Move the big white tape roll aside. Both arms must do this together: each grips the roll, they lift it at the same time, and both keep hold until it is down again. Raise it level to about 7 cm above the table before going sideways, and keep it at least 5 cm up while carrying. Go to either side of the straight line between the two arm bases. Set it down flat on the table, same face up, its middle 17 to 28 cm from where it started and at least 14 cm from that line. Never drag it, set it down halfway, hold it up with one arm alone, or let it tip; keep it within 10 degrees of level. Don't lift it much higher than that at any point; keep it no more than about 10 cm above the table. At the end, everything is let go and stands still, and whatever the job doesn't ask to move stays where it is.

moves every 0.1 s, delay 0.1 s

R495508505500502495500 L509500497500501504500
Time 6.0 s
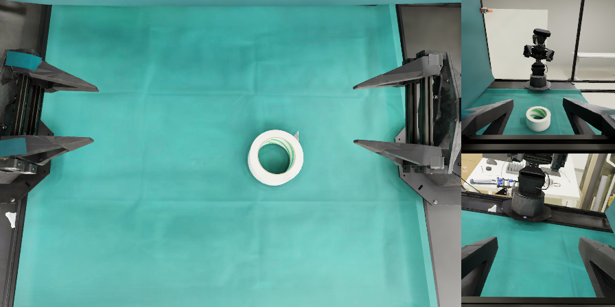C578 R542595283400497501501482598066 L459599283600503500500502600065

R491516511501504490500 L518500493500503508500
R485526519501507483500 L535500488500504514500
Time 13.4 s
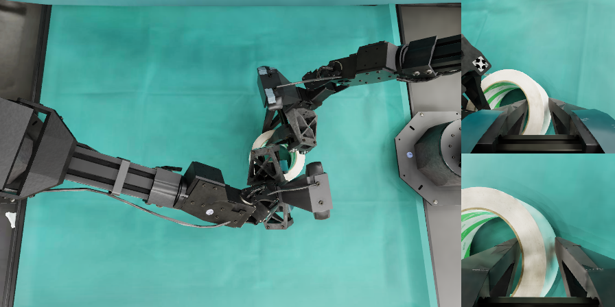C578 R522664292448579468482527595026 L534664272552579533481473594026

R500458503 L498458495
R500457503 L498457496
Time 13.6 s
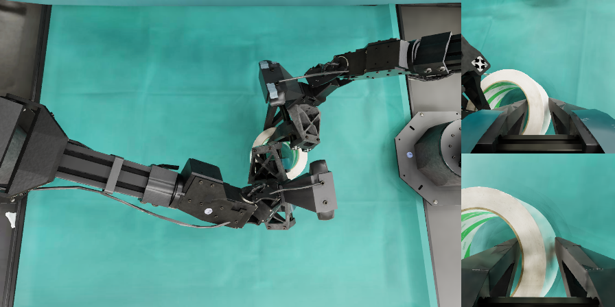C578 R522656292448579468483527595026 L533656272551579534481472594026

R501464503 L498463495
R500470502 L498470495
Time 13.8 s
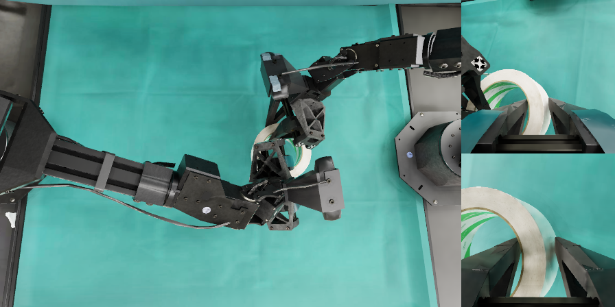C578 R522652292449579468482527595026 L534652272551579534481472594026

R500481502 L498481496
R499488502 L498487495
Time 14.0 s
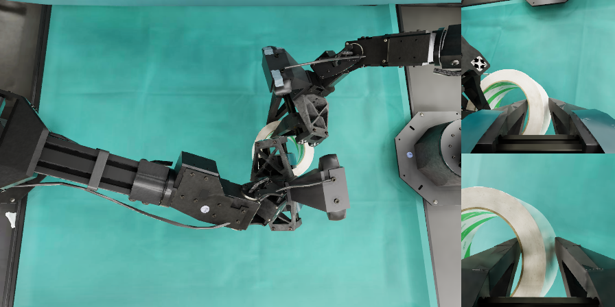C578 R522648292449579467482527595026 L534648272551579534481472594026

R500492502 L498492495
R499492502 L497494495
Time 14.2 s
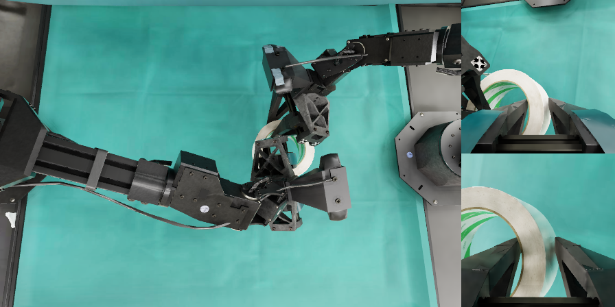C578 R522648292449579468482527595026 L534648272551579534481472594026

R500493503 L498493496
R499493503 L498493496
R499493503 L498493496
R500493502 L498493495
R499492502 L498492496
R501493517 L500493511
R504493533 L501494526
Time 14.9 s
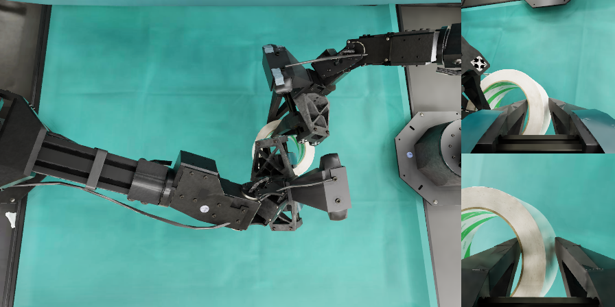C578 R522647293449579467482527595026 L534647272551579534481472594026

R507493557 L505494550
R508495572 L506496566
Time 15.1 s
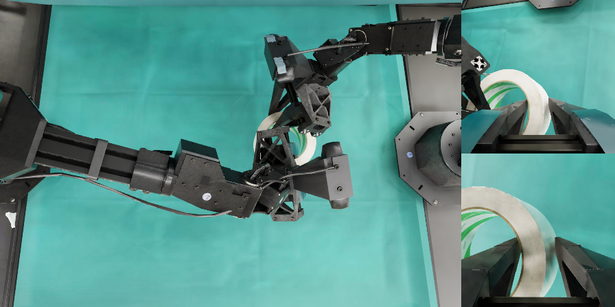C578 R523647298448579467482528594027 L535647278551579534481472594026

R509496580 L507496573
R510496581 L508495574
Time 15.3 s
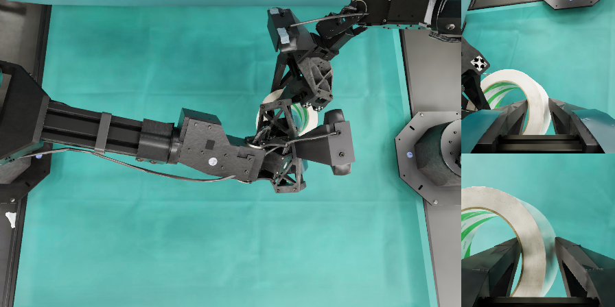C578 R525647311448579467482527594027 L536647290551579534481472594026

R510496577 L508495570
R512497574 L510497567
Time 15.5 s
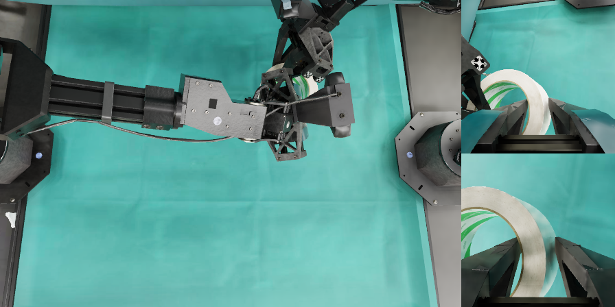C578 R526646324448579467482528594027 L537646303551579533482472594026

R511498558 L508498550
R509497543 L507497535
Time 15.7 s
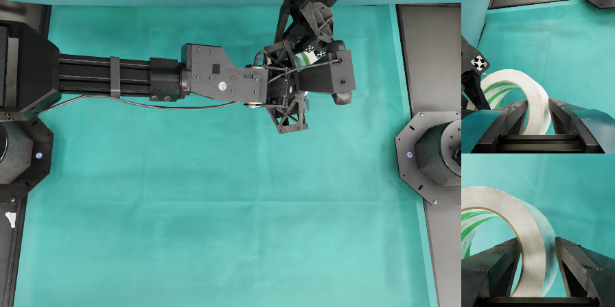C578 R527647337448578467482528594027 L539646317551580533482473594026

R507498525 L504498518
R506499516 L503499508
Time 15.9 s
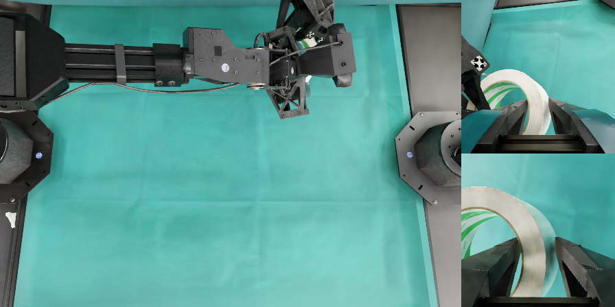C578 R528647341448578466482529594027 L539647320551580533481473595026

R505507511 L502508503
R505515511 L502515502
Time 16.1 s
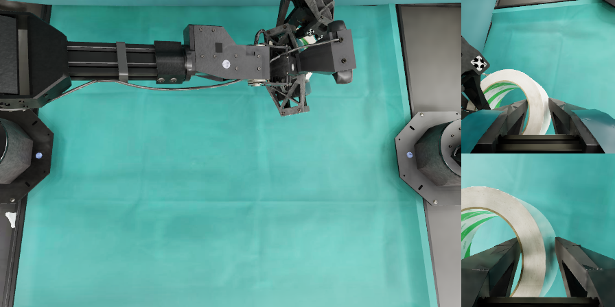C578 R528648341448578466482529594027 L539647320551580533481473595026

R505527511 L502527502
R505536508 L501536500
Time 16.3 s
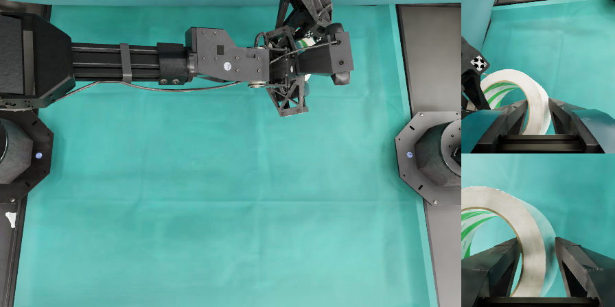C578 R528652342448579466481528594027 L539652321551580533481473594026

R505534507 L501535500
R504529507 L501529500
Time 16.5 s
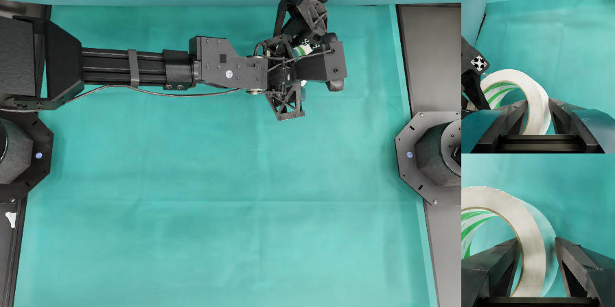C578 R528659342448579466481528594027 L539659321551580533481473594026

R505521507 L501521500
R505516507 L501515499
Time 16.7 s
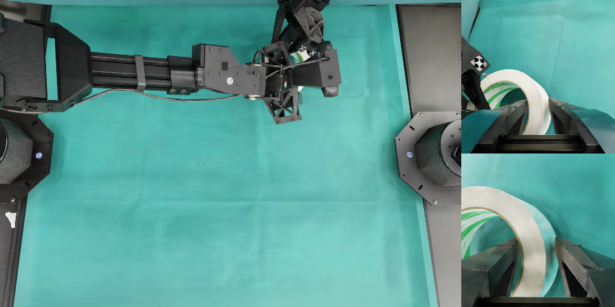C578 R528663342448579466481528594027 L539662321551580533481473594026

R505509507 L501509499
R505505507 L501504499
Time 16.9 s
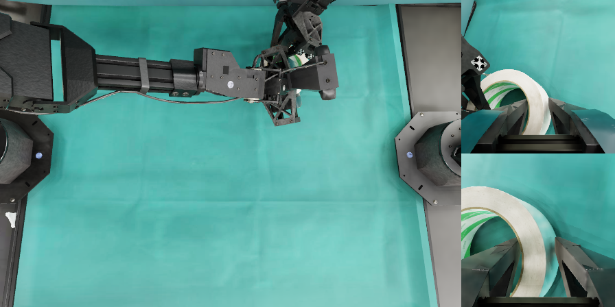C578 R528665342448579466481528594027 L539665321551579533481473594026

R505504507 L501503500
R505504506 L500504500
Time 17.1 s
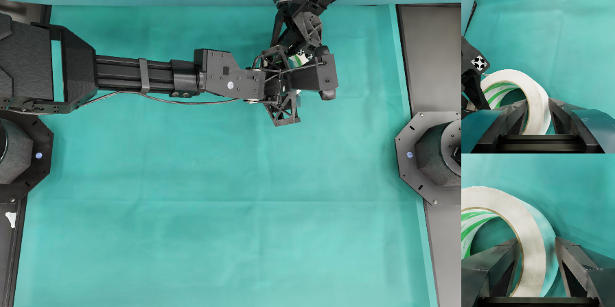C578 R528665342448578466481528594027 L539665321551579533481473594026

R506504506 L500504500
R505504507 L501503500
R505504507 L501503499
R505504507 L500504500
R505504507 L500503500
R505504507 L500503500
R505504507 L500504500
R505504507 L500503500
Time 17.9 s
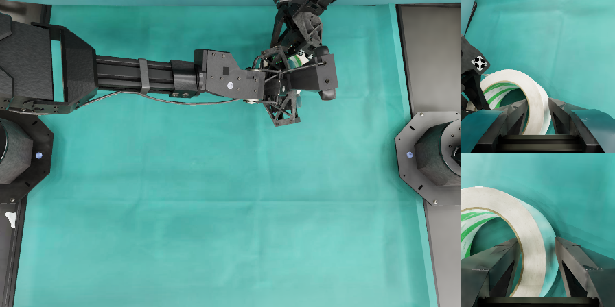C578 R528665342448578466481528594027 L540665321552579533480473594026

R505504507 L501503499
R505504507 L500504500
R505504507 L500503500
R505504507 L500503499
R505504507 L500502500
R506504506 L500503500
R505504507 L500503500
R505504507 L500504499
R505504507 L500502500
R505504507 L499503500
R505504507 L500502499
R502503504 L500502499
R500502501 L499504501
R501502501501502499528 L500502501499500500529
R501502502501502499528 L499503500499500501529
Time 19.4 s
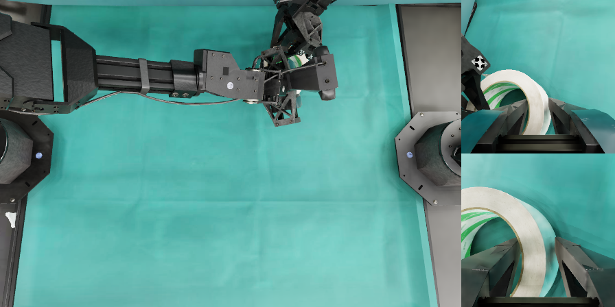C578 R528665342448579467481528594030 L540665321552579533481473594030

R501502501500501499523 L499502501499500501524
R499499499500501500505 L500499503500499500506
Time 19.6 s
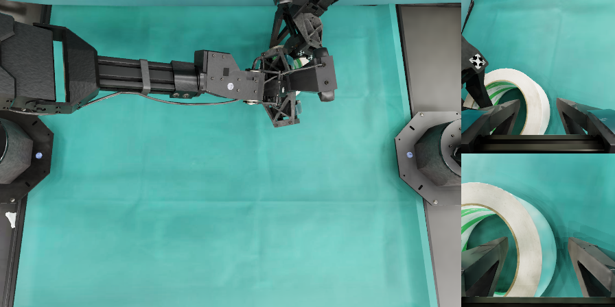C578 R529666342448579468482527595053 L539666321551580532481473595053

R498498499 L500498502
R497497499 L501498502
